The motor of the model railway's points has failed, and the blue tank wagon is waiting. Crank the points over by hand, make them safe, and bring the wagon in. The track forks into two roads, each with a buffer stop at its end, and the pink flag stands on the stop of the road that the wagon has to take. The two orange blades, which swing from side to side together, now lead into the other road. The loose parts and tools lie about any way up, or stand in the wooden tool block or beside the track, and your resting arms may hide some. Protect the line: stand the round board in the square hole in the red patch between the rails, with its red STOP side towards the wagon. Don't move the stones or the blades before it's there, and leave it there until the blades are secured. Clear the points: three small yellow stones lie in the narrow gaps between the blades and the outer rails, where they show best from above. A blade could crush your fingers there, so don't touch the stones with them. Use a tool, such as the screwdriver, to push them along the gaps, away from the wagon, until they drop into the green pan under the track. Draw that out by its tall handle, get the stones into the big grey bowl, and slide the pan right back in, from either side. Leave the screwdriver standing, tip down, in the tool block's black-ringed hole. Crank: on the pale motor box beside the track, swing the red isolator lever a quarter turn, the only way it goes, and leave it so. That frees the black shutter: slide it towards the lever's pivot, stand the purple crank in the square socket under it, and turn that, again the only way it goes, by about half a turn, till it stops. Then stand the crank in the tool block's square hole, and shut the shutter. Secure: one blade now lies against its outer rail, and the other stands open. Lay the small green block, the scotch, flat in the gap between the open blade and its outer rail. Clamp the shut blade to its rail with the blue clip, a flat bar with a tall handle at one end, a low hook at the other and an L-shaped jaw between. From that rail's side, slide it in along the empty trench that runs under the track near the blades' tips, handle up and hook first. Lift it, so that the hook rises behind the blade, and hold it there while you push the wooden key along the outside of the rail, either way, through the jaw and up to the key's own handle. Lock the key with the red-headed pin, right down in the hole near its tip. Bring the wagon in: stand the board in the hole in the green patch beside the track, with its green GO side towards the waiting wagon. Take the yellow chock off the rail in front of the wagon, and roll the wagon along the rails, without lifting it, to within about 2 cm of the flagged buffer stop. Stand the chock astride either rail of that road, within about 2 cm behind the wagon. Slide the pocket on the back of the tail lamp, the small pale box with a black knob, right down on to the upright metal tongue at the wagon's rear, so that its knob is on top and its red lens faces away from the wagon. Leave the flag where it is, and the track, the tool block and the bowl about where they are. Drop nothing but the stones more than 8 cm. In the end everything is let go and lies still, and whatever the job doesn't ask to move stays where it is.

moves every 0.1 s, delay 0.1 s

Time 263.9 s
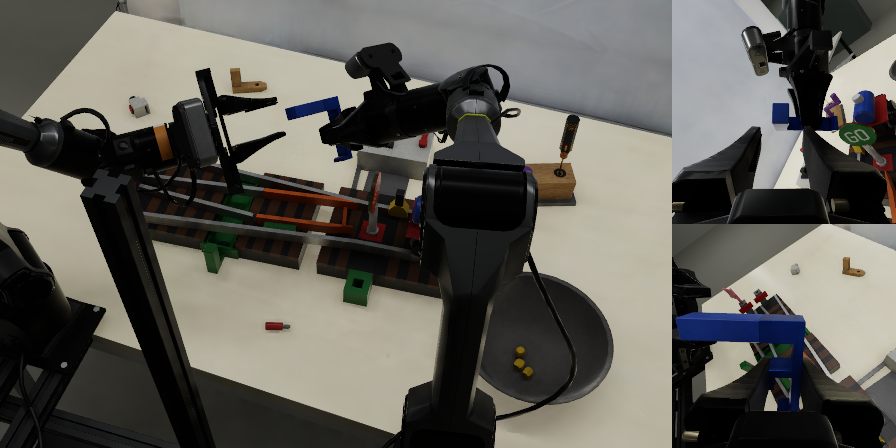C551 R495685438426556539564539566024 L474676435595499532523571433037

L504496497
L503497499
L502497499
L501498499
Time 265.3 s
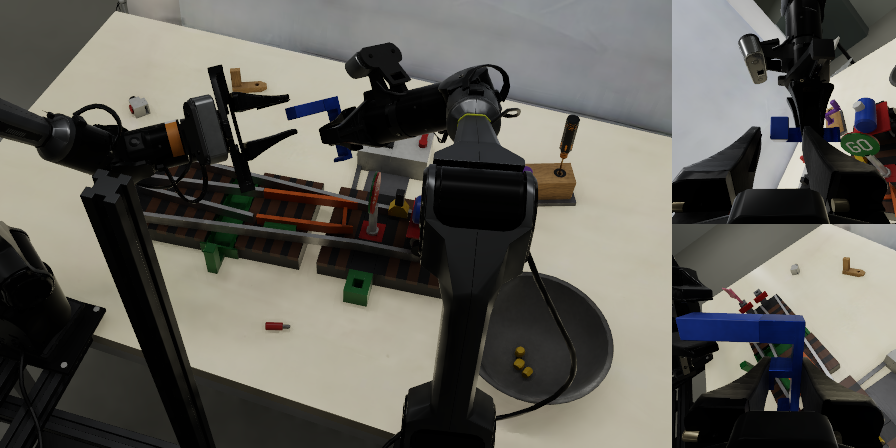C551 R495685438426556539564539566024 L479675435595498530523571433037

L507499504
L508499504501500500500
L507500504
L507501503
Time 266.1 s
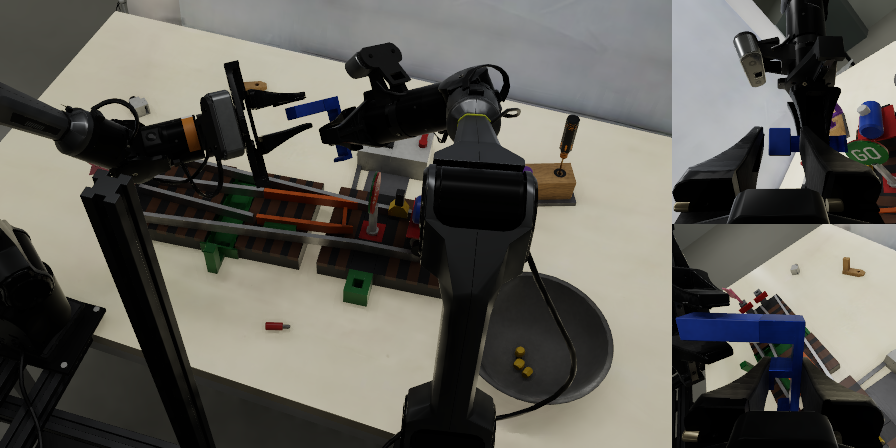C551 R495685438426556539564539566024 L484674437596497529522571433028

hold
hold
hold
L500500501501500501493
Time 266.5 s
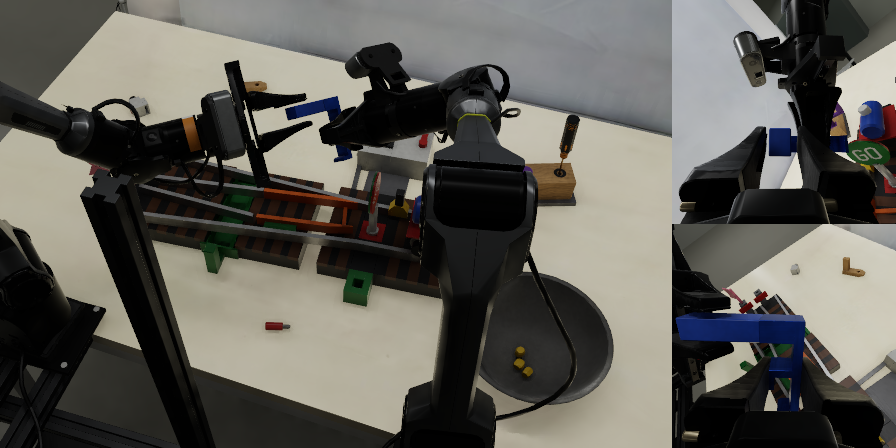C551 R495685438426556539564539566024 L484674437596497529523571433028

L500500501501500501493
hold
hold
hold
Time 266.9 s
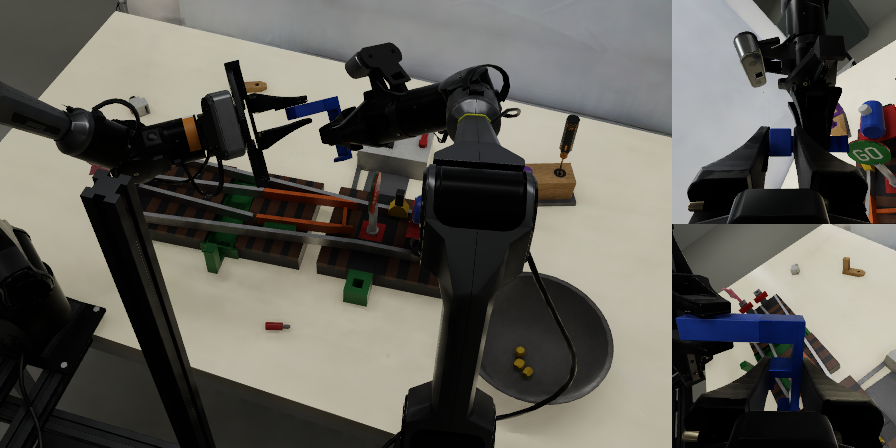C551 R495685438426556539564539566024 L484674437596497529523571434021

hold
L500501500500500500479
L500501499500500500479
L500501499500500500486
L500501500500500500486
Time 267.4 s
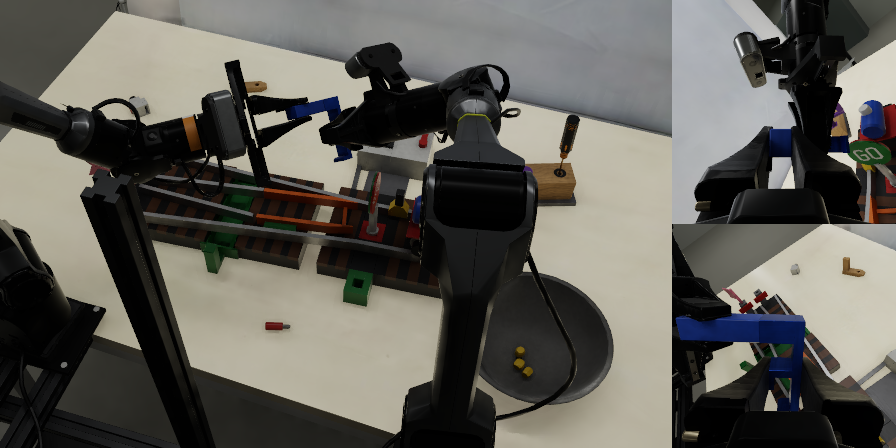C551 R495685438426556539564539566024 L484674437596497529523571434016

L499501501500500500486
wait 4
R500500500500500500517
R500500500500500500517
R500500500500500500513
hold
L500498499
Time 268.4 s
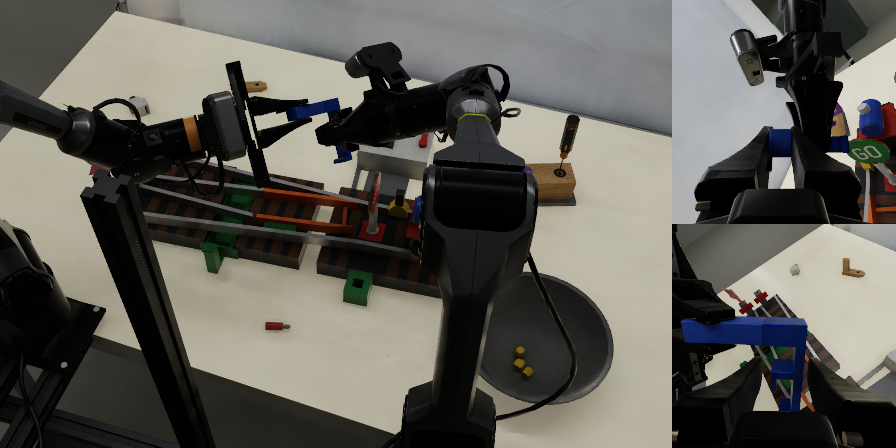C551 R495685438426556539564539566040 L484675437596498529522572434016

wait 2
R506496497
R512491494
R516487491
R520486490
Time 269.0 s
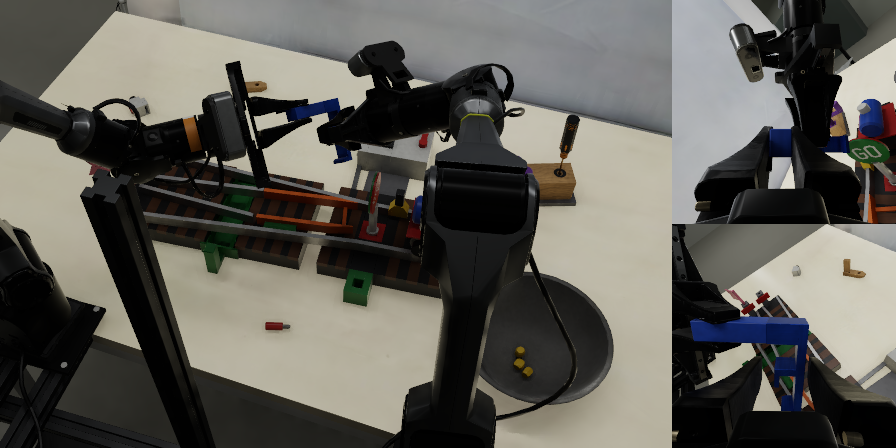C551 R496683437426555539564540566040 L484675437596498529522572434016

R522487492496505501500
R523488494492510502500
R521492498488514504500 L501506512498495505490
R519495501487516505500 L503512524497491510490
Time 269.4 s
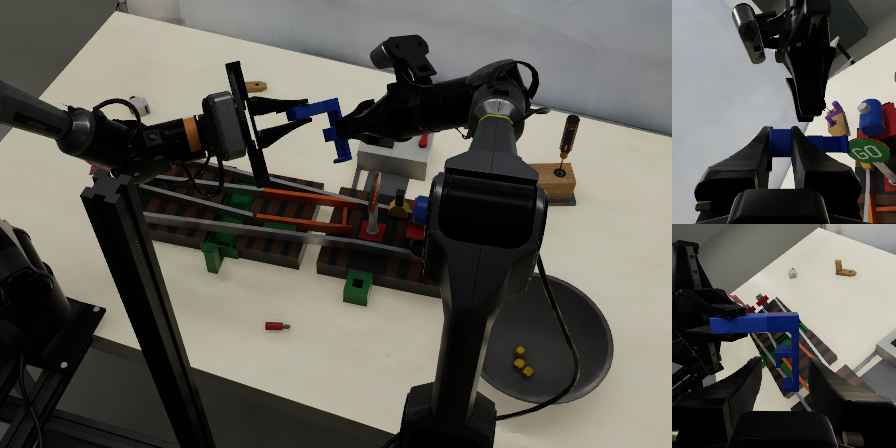C551 R502679435427555541567545559040 L484675437595498530522572434016

R516498503486517505500 L511519524494491516490
R514499503486518505500 L517522518491493519490
R514500505486518504496 L522524512489494521490
R515500507487519504500 L523525510488494521490
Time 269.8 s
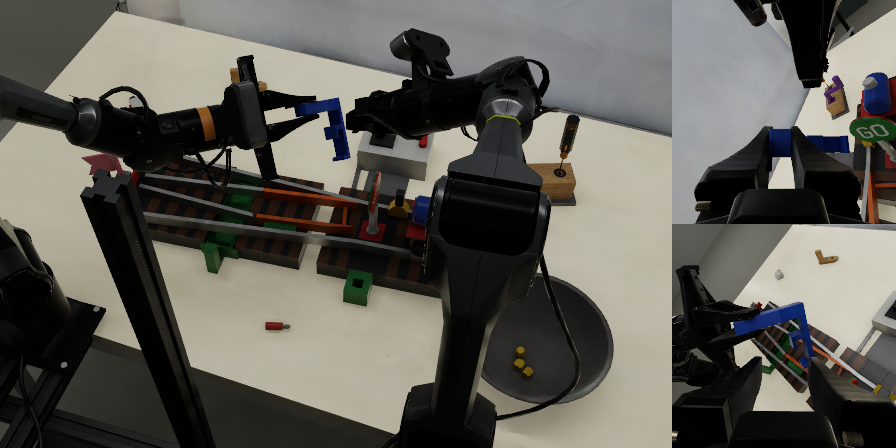C551 R505677434430556544571559538039 L486680443591515538516571431016

R516501508487520504500 L523522513487493521490
R516501509487520504500 L524520517487492521490
R516501509487520504500 L525518521486493520490
R515501509487519504500 L525517522486495520490
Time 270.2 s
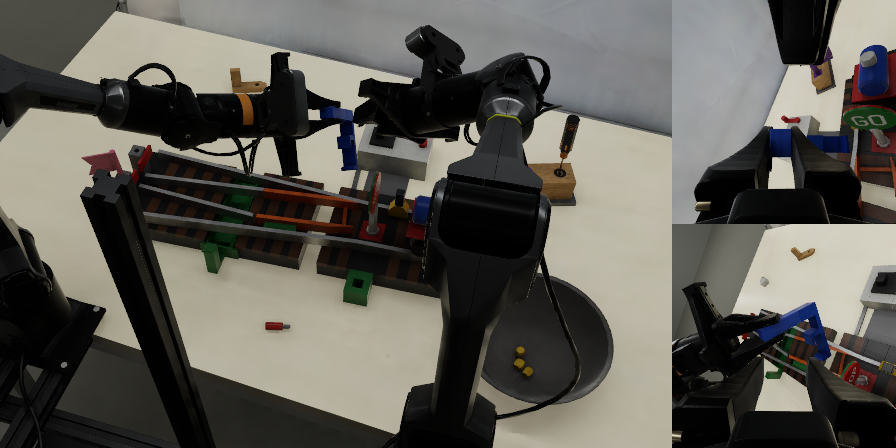C551 R508678435435560548572568512037 L493686448581541541508563423016

R514502509487519504500 L519516525486496518490
R512502507492513502500 L514512518488501513490
R511503507492513502500 L514511520486504512490
R511503507491513502495 L507512527484504511490
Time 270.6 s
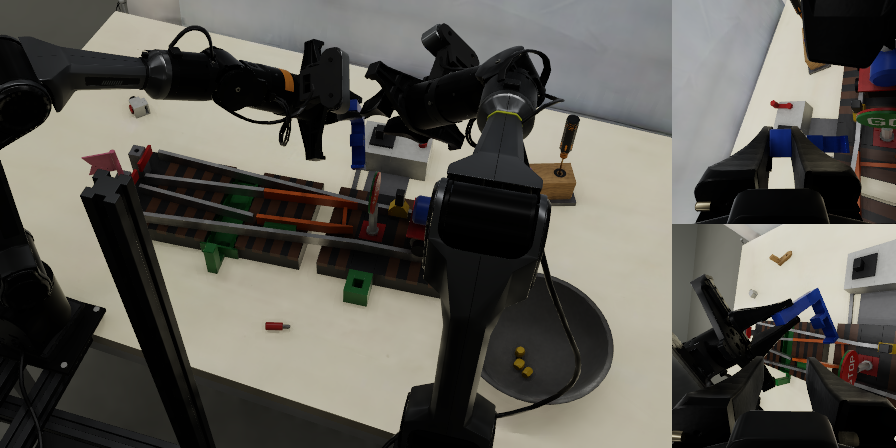C551 R510678437441563550568573489037 L501690456570562536499550414016

R511503508490515502495 L500514534484504511490
R510504508491514502500 L494515532486504510490
R510505508491513502500 L489518529486505509490
R510505508491512502500 L484520527485505508490
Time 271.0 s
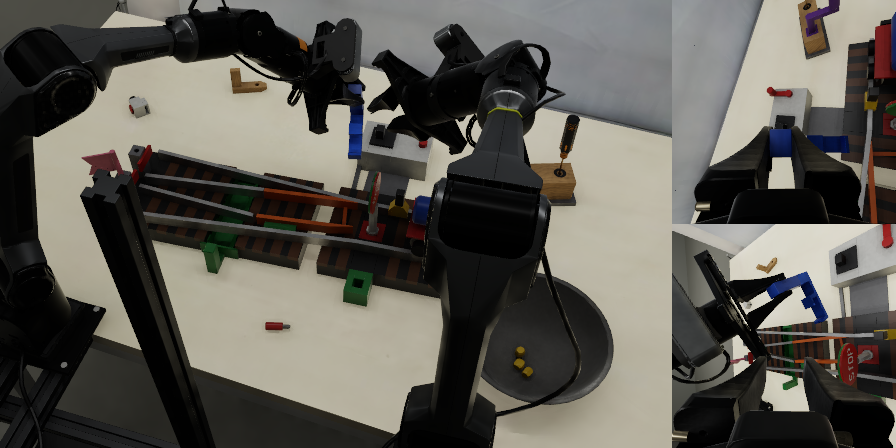C551 R512677438445566551561573470032 L500694469563574523492536407016

R510506508491512502500 L482521526485505507490
R509507507490513502500 L487528518484506506490
R509507507490513502500 L494531509484507504490
R509506507491512502500 L498531502485507502490
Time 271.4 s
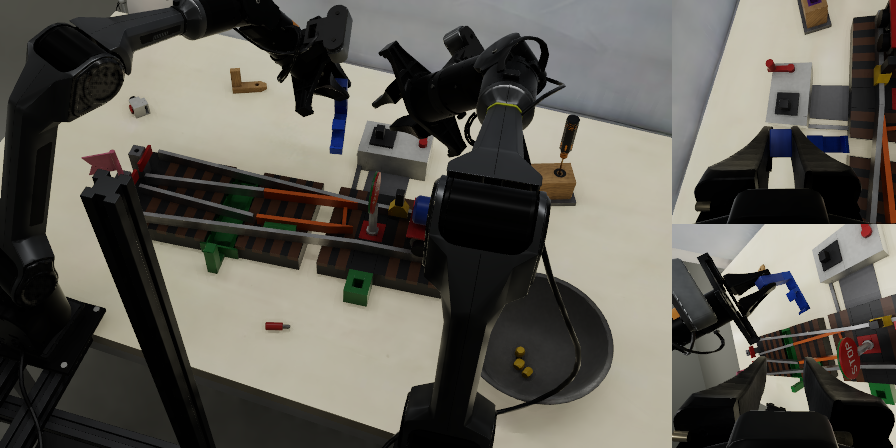C551 R513678439449570550553572455032 L495703478559580509488520403016

R508506506494509500500 L501521496489506501490
R506505505497505499500 L501515492491506501490
R505505505499502498500 L501511490492506501490
R505504505 L501510489492506501490
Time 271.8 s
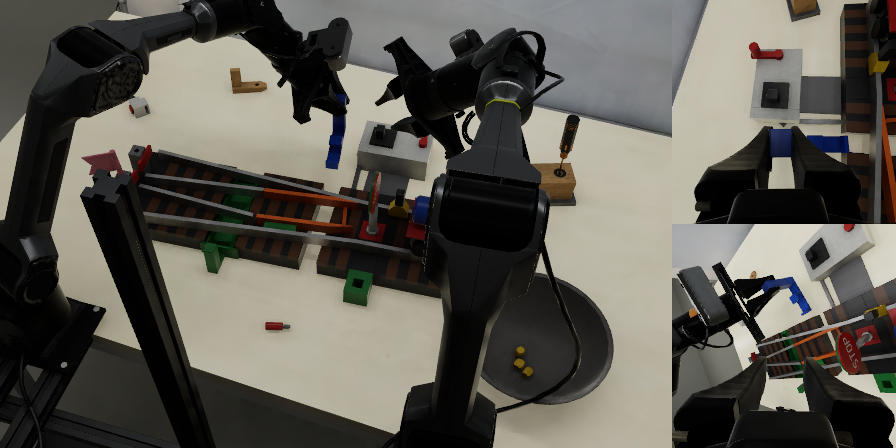C551 R514678439451571550548570447032 L495710478558581499483510402016

R505505505 L501510489492505501490
R505505504 L501509490493504500490
R505504504 L500507491494504500490
R503502503 L500506491495504500490
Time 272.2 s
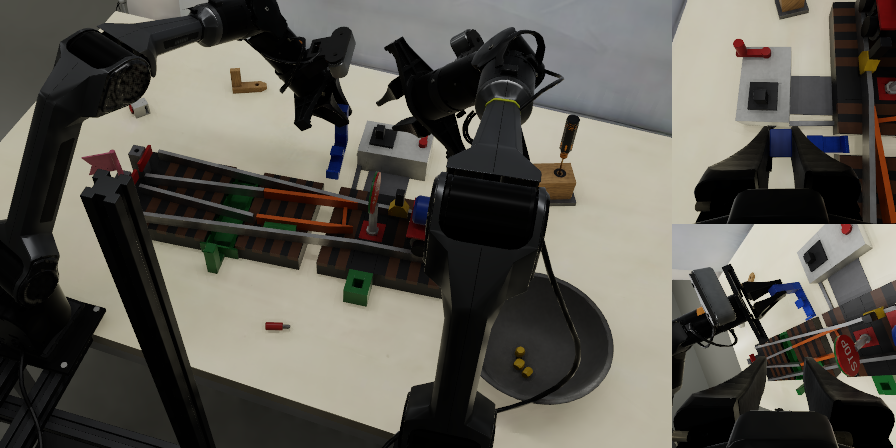C551 R515679440452572550549569447032 L496714476558581492480504402016

R502501501 L499507491494504501490
L500506491494504501490
L499504492495503501490
L499501494497502500490
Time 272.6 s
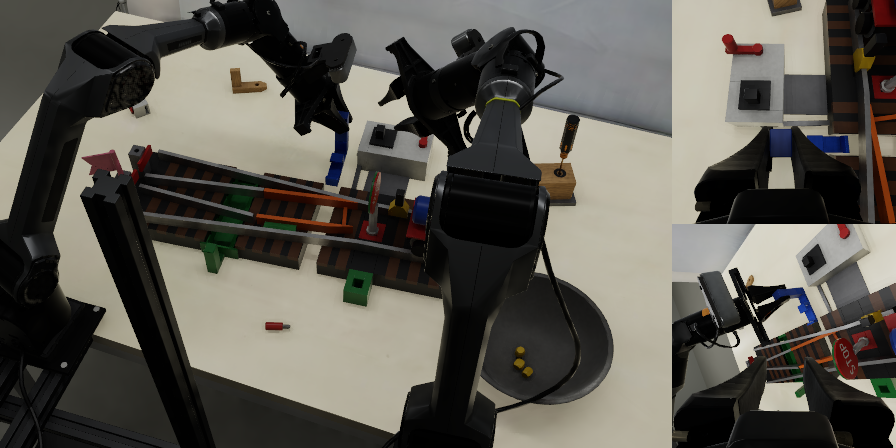C551 R515679440452572550549569447032 L496716474557581488478501402016

L499499495498502500490
L499499495498502500490
L499499495498502500490
L499499495498502500490
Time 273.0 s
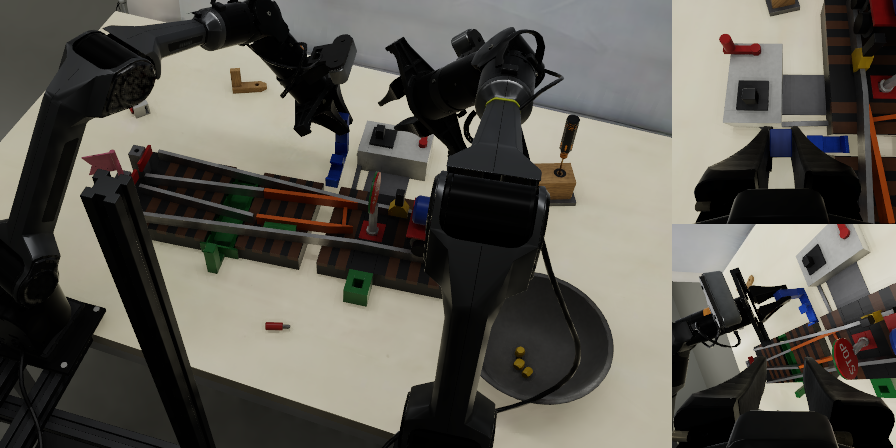C551 R515679440452572550549569447032 L496716474557581487478500403016

L499499496
L499500497
hold
hold
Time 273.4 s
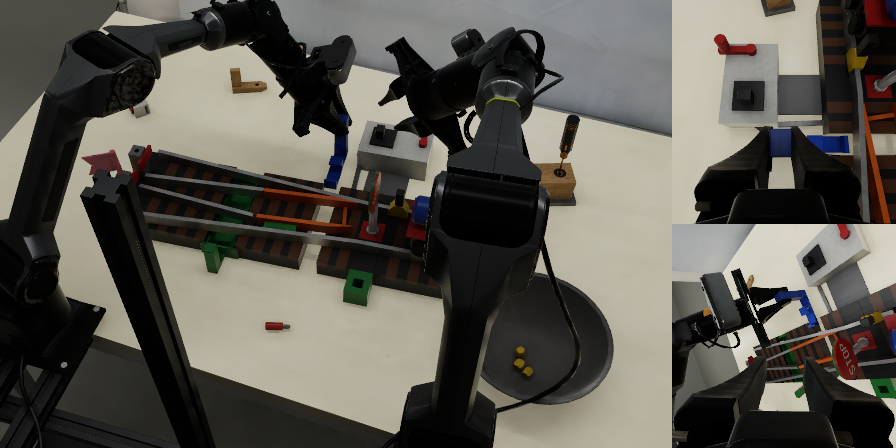C551 R515679440452572550549569447032 L496716473557581485477499403016

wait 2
L500502499
L500505498499501500490
L500512499
L500518499
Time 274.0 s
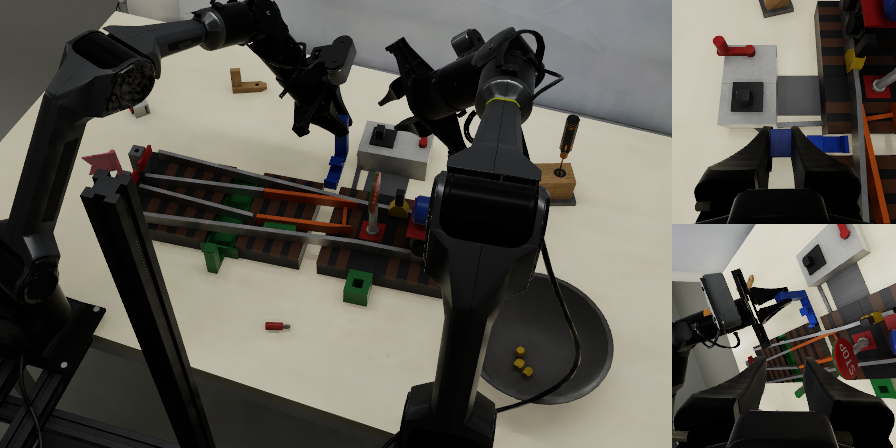C551 R515679440452572550549569447032 L496717473557581485476499403016

L500522499
L500524500
L499517494
L498510487
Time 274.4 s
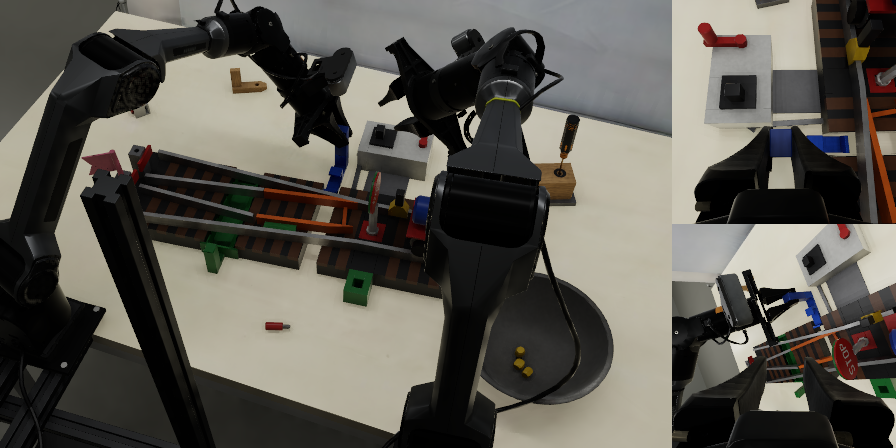C551 R515679440452572550549569447032 L496723472557580482474497403016

L497505483
L498500483
L500498487
L500499489
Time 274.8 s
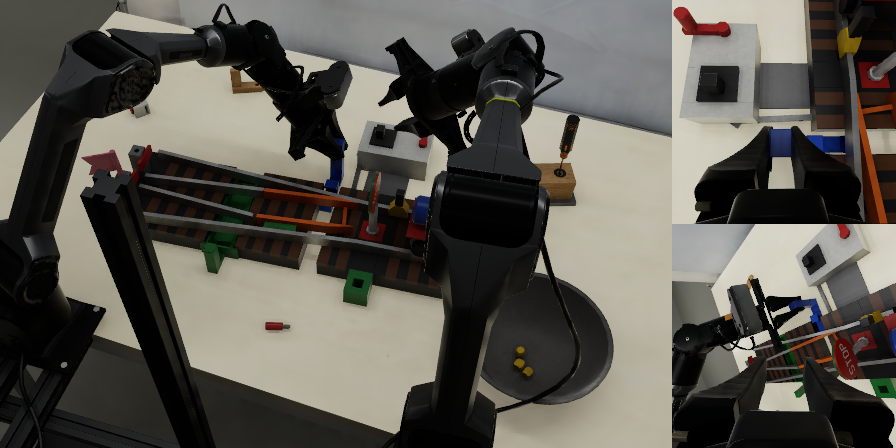C551 R515679440452572550549569447032 L494725467556581482475496403016

L500500490
L499500490
L499500490
L500499493
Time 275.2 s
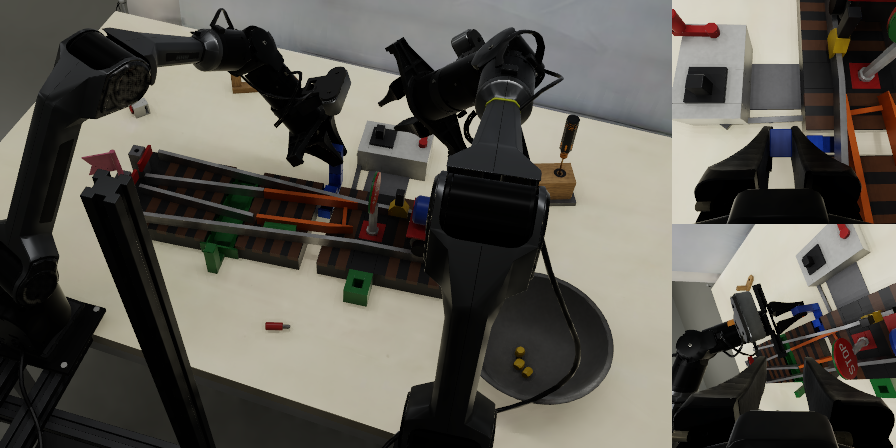C551 R515679440452572550549569447032 L493725464557581482475496403016

L501500496
L501501498
L500503498
L500504498
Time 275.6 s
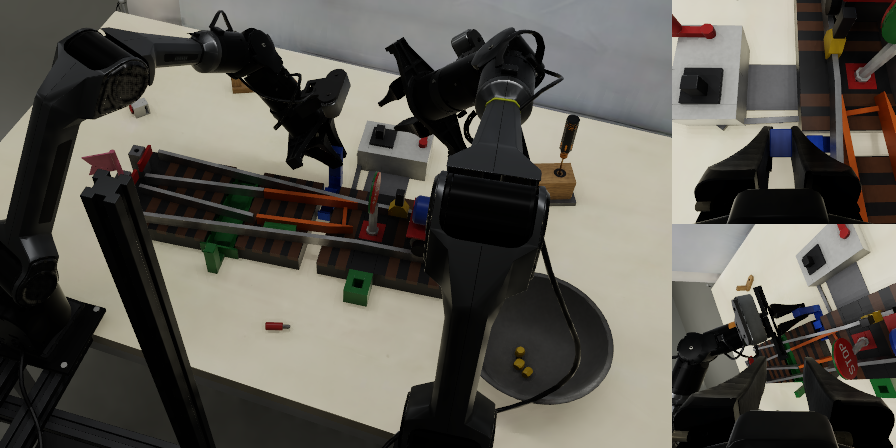C551 R515679440452572550549569447032 L493725464557580483475497403016

L500504498
L500503498
L500502498
L500502498
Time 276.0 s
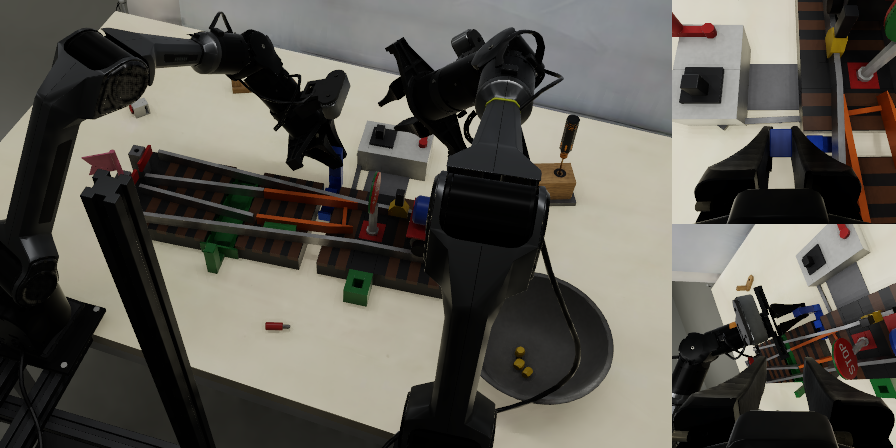C551 R515679440452572550549569447032 L494725464557580484476498403016

L500502498
L500502498
L500501498
hold
hold
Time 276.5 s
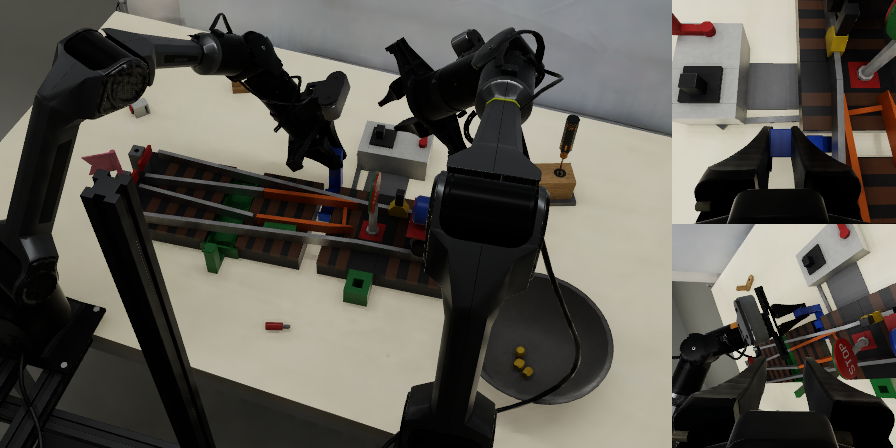C551 R515679440452572550549569447032 L494726464557581484476498403016

hold
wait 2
L500500500500500500514
L500501500500500500514
L500500500500500500511
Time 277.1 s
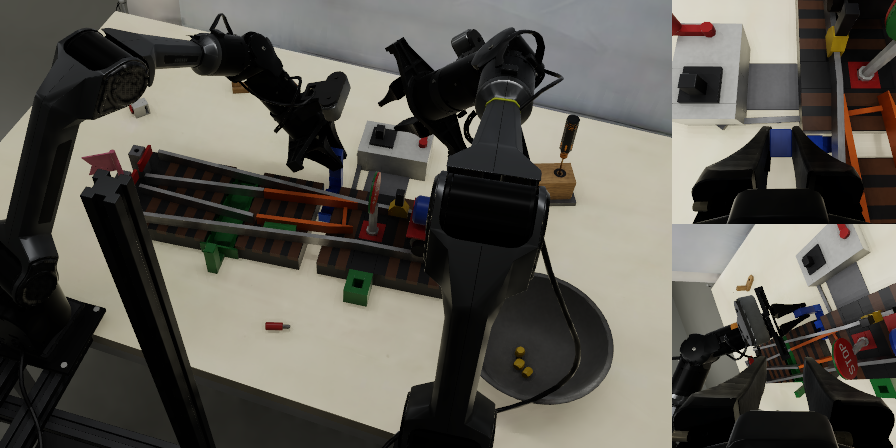C551 R515679440452572550549569447032 L494726463557581484476498403023

hold
hold
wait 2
L496494502
L492487503
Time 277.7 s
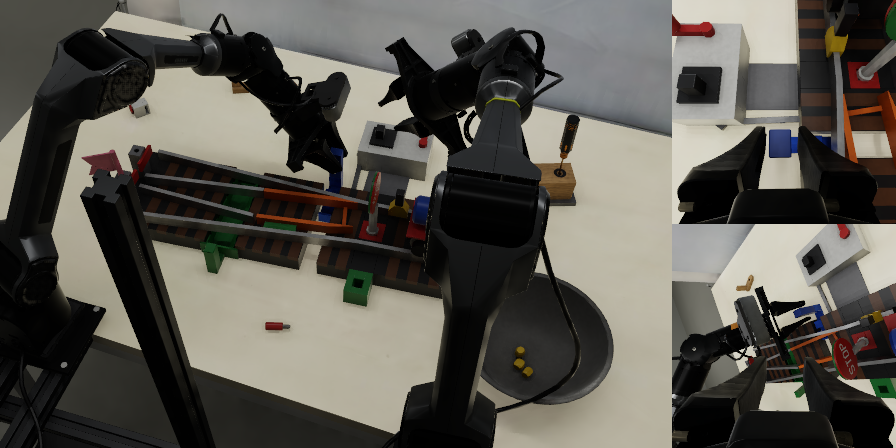C551 R515679440452572550549569447032 L494725463557581484476498403029

L490482503
L487482502
L479481508499498501500
L473480513499497502500
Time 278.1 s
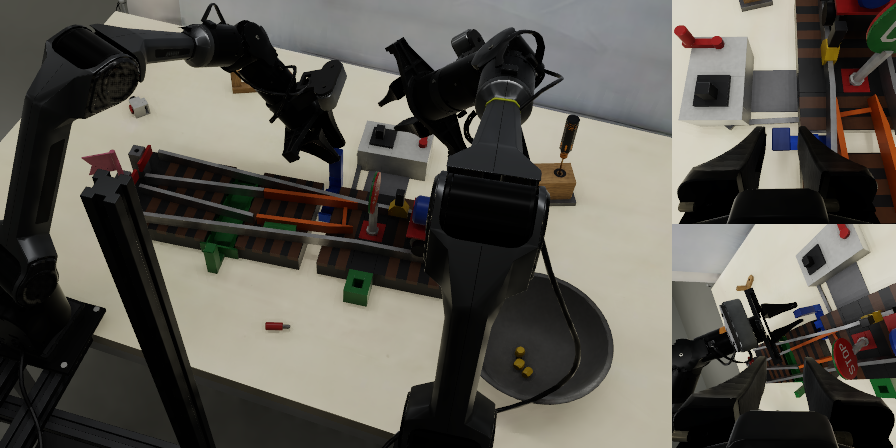C551 R515679440452572550549569447032 L491718464559580485476499403029

R491496506 L467484521499496502500
R481492511 L464489525499495502500
R477490514 L466492526499495501500
R474497520499503501500 L467495528500495501500
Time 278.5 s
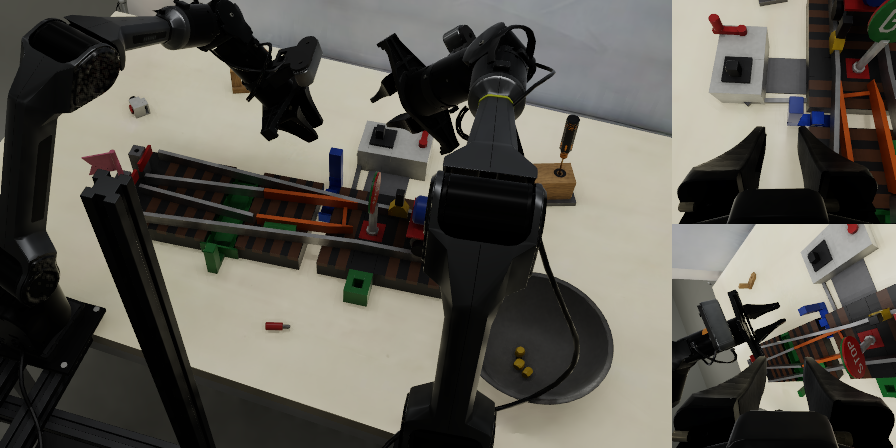C551 R511678442452572550550569448032 L483714471559580488481498402029

R472505524497505501500 L468496529500495501500
R470510527496506501500 L467497531500495501500
R474517526493508502505 L467498533501495501500
R479522524491510503505 L467501533500495501500
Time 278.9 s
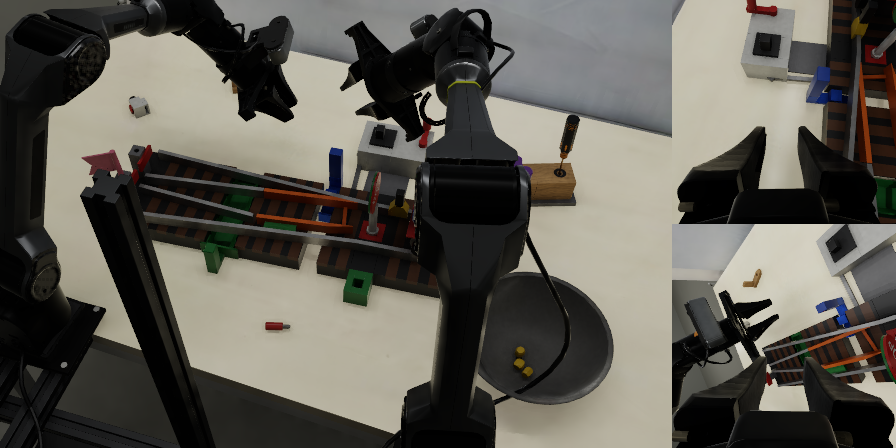C551 R499680449453574548547567443034 L471711481560579493491498400029

R483525522490512503500 L468504533500495501500
R489525519489512503500 L468506532500495501500
R493523516489512503500 L468507533500495501500
R495521514489512503500 L468507533500495501500
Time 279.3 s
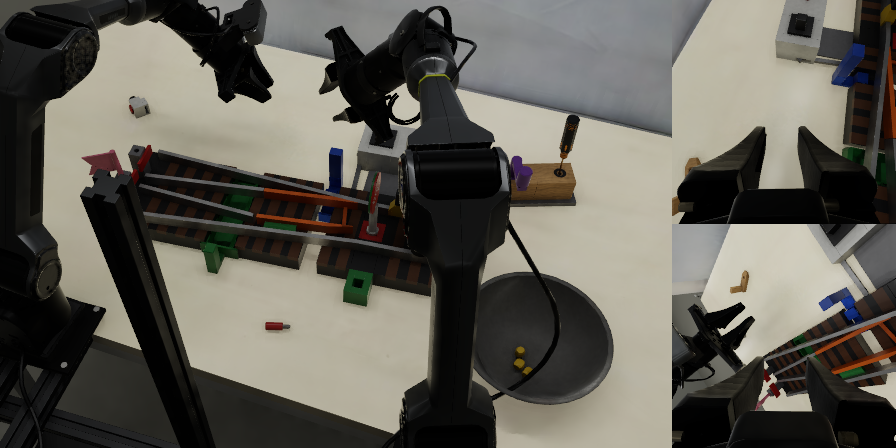C551 R494689455456579544537560429036 L461712492561579498498499400029

R497521511489512502500 L469508533500494501500
R498521509489512502500 L469509533499494501500
R499521508488512502500 L470510533499494501500
R500521507488512503505 L470512534499494501500
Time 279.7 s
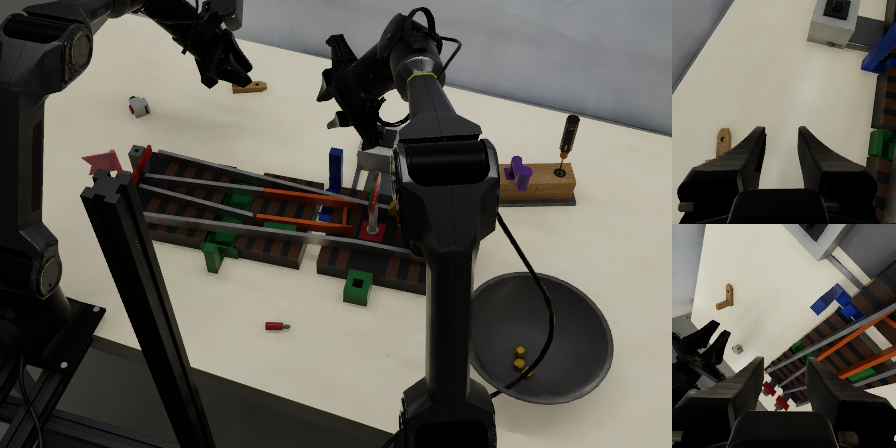C551 R493696458460582540527553419036 L453714502561579503505499400029

R500521505488511503505 L471513534499493501500
R501521503487511503500 L472514533499493501500
R501522503487511503500 L478521533498494501500
R502522502486512503500 L484527533498494501500
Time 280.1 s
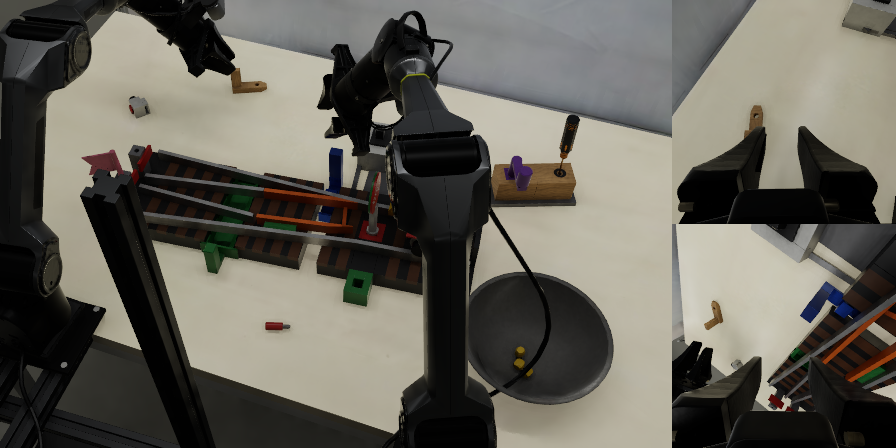C551 R493702460462586535514543411041 L445717513561579508513500401029

R502520502487511503500 L489528529498494501500
R504523501485512503500 L493520517498496501500
R505527501484514504500 L495510507
R508531500482515504500 L495503503
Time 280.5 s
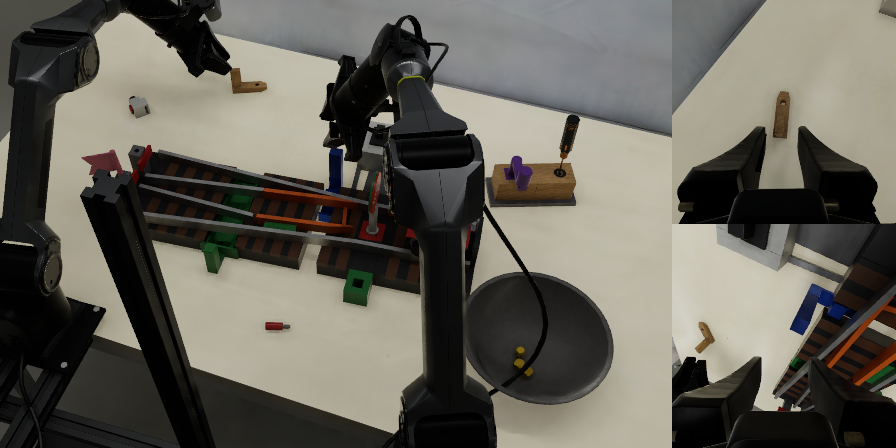C551 R493711461463589527499529404041 L442725521561579510519498402029

R510530500482515504500 L495502502
R510522500486512502500 L495502502
R510518499490509502500 L495502502
R509515498492507501500 L497502501
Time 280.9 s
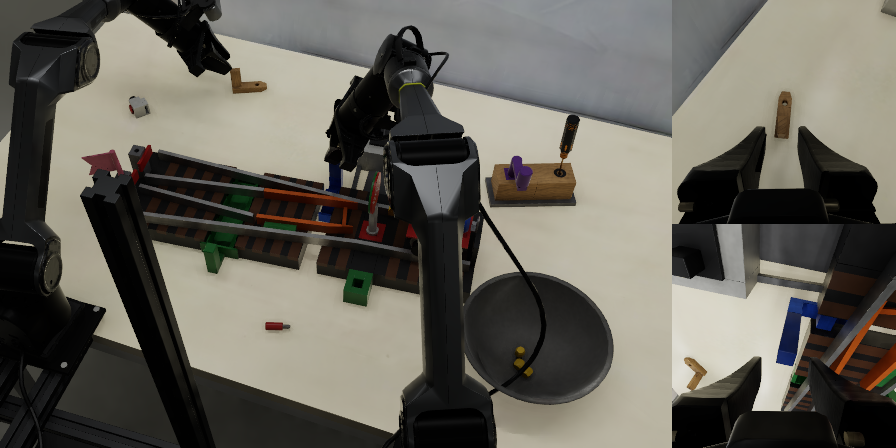C551 R495719462463591518485513402041 L442724522561579511519499402029

R509514498493506501500 L498503499
R507512498494505501500 L498502499
R506510498494505501500
R506509499495504501500
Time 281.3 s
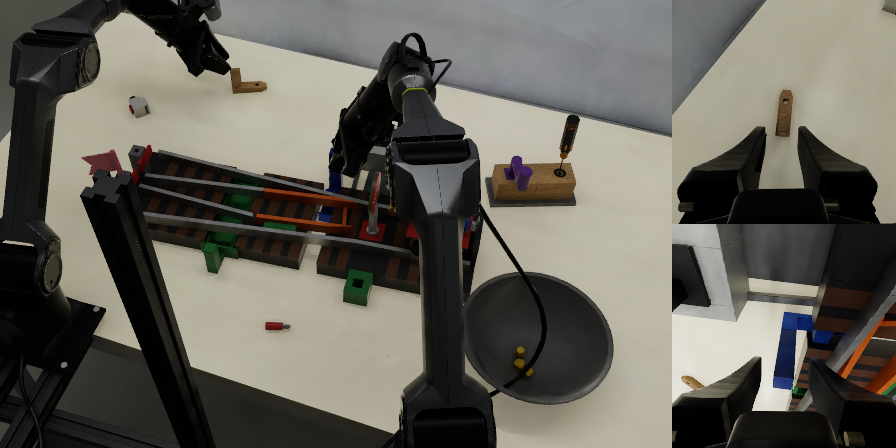C551 R496723461463592516481509402041 L442725522560579511519499402029

R506509499495504501500
R506509498495504501500
R505507498495504501500
R504504498496503501500
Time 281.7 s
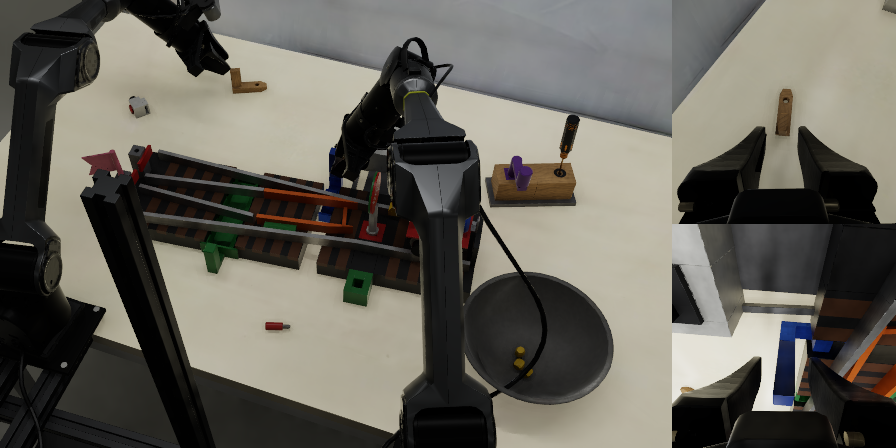C551 R497726461463592514477506403041 L442725522560579511519498402029

R503501499497502501500
R503500499
R503500499
R503500498
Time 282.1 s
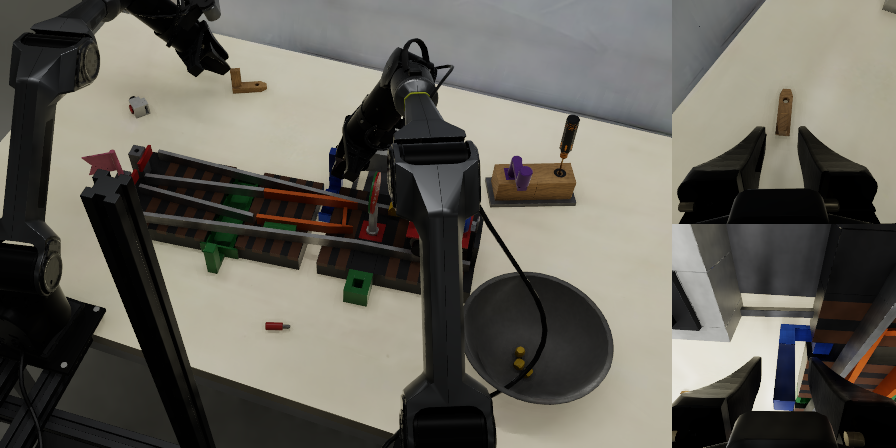C551 R498726461463592513476504403041 L442725522560579511519498402029

R502501498
R501500499
hold
hold
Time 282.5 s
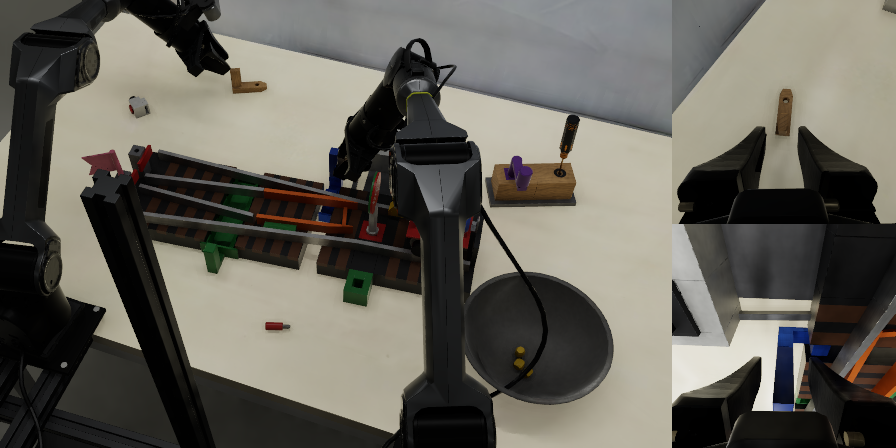C551 R498727461463592512475503403041 L442725522560579511519498402029

hold
R497505502501500501500 L505505500
R495508502501500502500 L509509500500501500500
R493510503501500503500 L510511501
R494509502 L510509502
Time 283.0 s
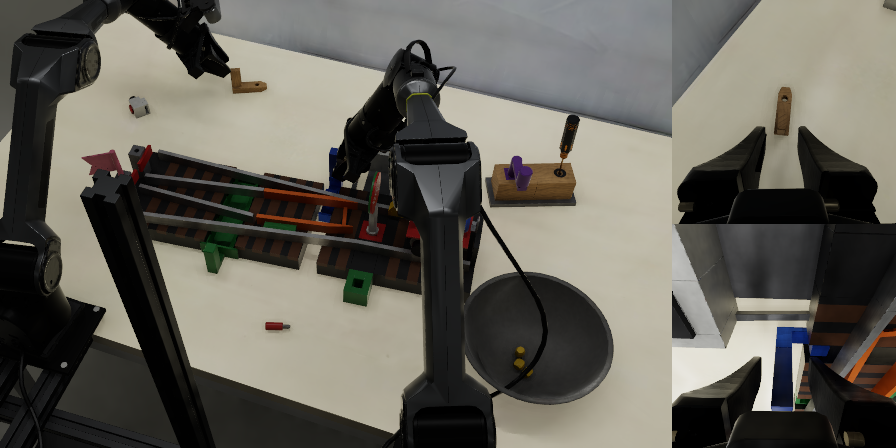C551 R497728461461592511475501403041 L442728521560580509519497402029

R494509502 L510505503
R494508503502500501500 L509503505
R493509503502500502500 L509502506503500500500
R493509502 L509502506503500500500
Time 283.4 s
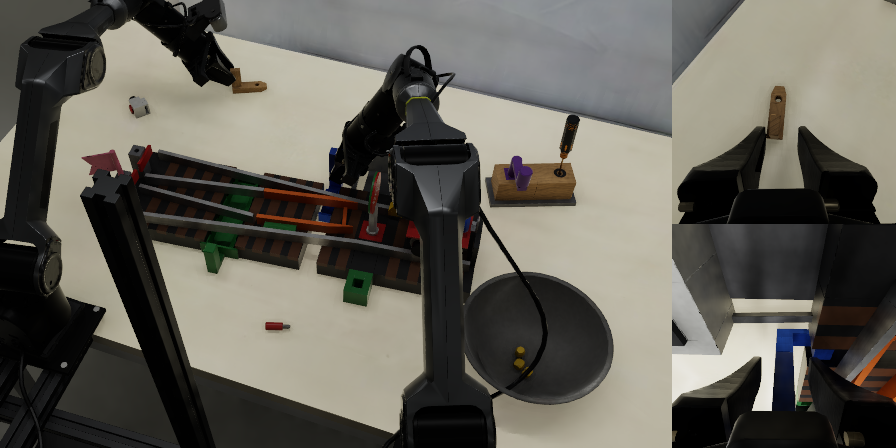C551 R496730461460591512474501403041 L444731520560580507518495402029

R493509501 L509501506503500499500
R493508501501500501500 L508501507504500499500
R494506501501500501487 L507499507504500499490
R495504500501500501487 L506497506503500499490
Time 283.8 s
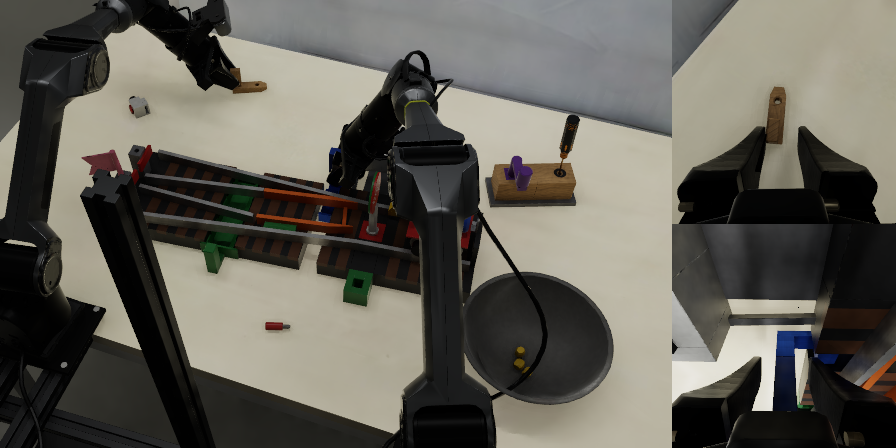C551 R496732462459590512474501404038 L445733520559580507518496402027

R496503500501499500493 L506495505503500499495
R496503500 L506494505503499499500
R497502500 L505494505503499499500
R497502500 L505495505
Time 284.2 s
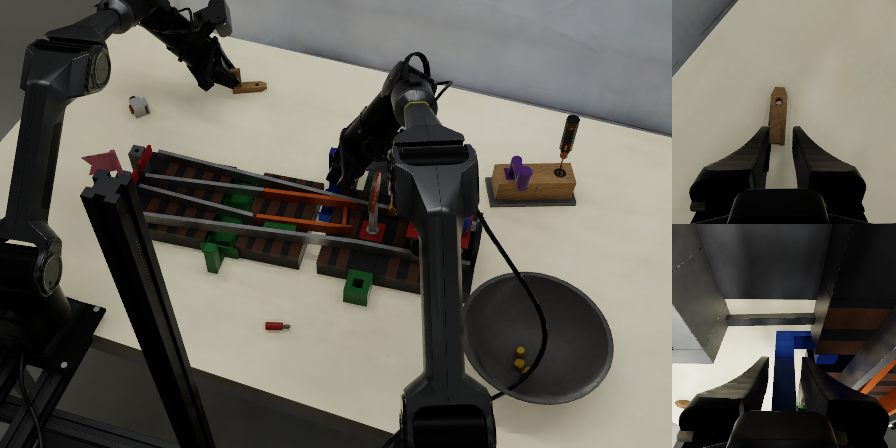C551 R495732462458590512474501404028 L446733521559580508518496402020

R497502500501499500494 L504495504502500499494
R498502500500500500494 L503495503502500499494
L502497502
hold
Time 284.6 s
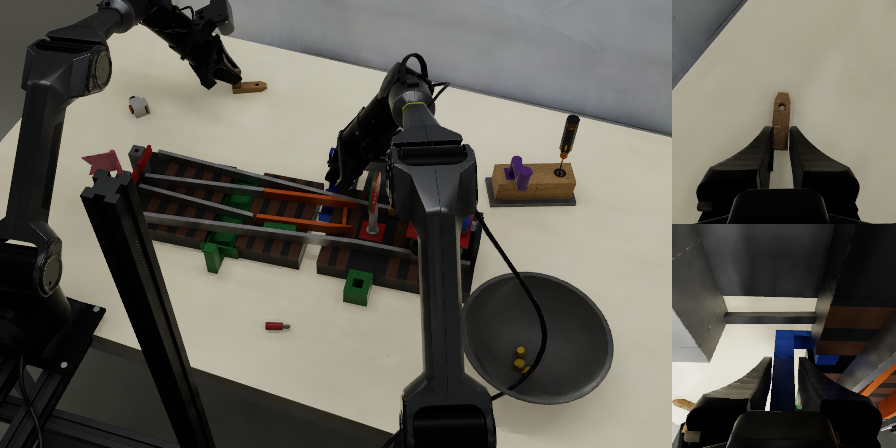C551 R494733461458590512475501403023 L447732522560579509518498402014

hold
hold
R500500500500500500478 L500500499500500500486
R500500500500500500478 L500499500500500500486
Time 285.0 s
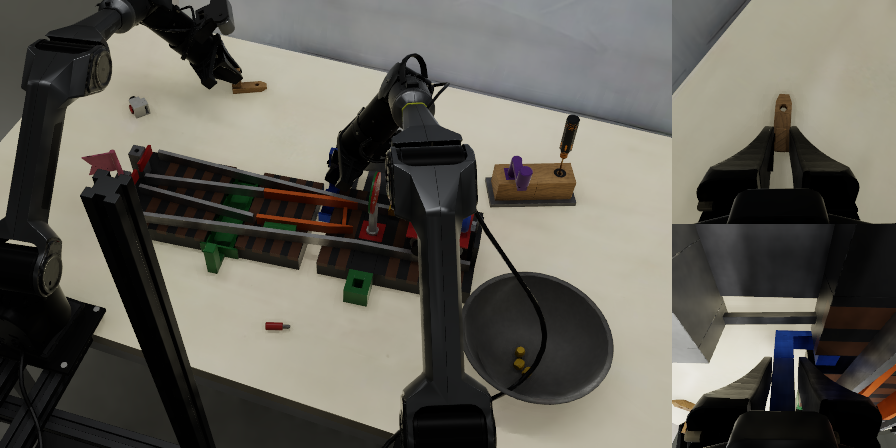C551 R494733462458590512475501403019 L447732522560579510518498402011

R500500500500500500486 L500500499499500500493
R500500500500500500486 L500500499499500500493
R500500500500500500486 L500499500500500500493
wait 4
R500495499 L499491500
R500491499 L499483500
R501488498 L502473491500502500493
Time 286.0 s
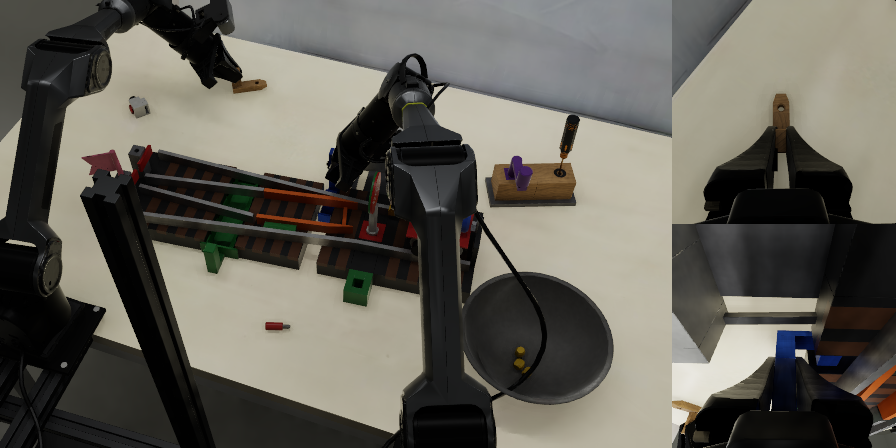C551 R494733462458590512475501403016 L447730522560579510518499402009

R501486498 L505466481499504501493
R501486499 L504477482499503501493
R501485499 L507486473498505501493
R501485498 L508492465498506502493
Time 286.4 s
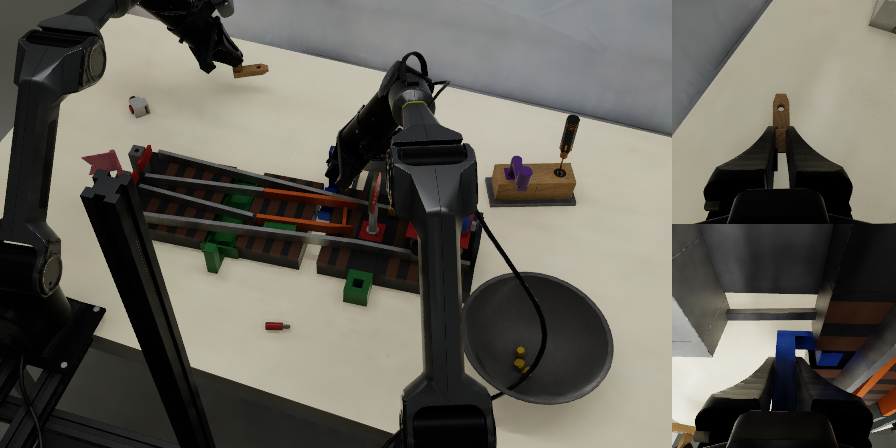C551 R494731462458590513474502403016 L449720518561579509515500401009

R501485498 L510492460498508502493
R502486499 L512491459500509501493
R502488500 L513491460501508500493
R503489501 L513493460500508500493
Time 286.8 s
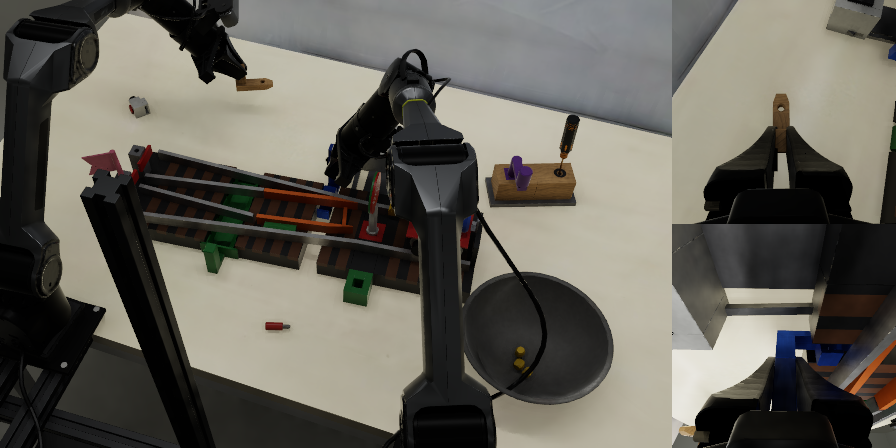C551 R494730461458590512474501404016 L452717506560580502506498400009

R503489501 L510496472500506500493
R503489502 L510497471500506500493
R503489502 L511498467500507500493
R503490502 L513498460500508500493
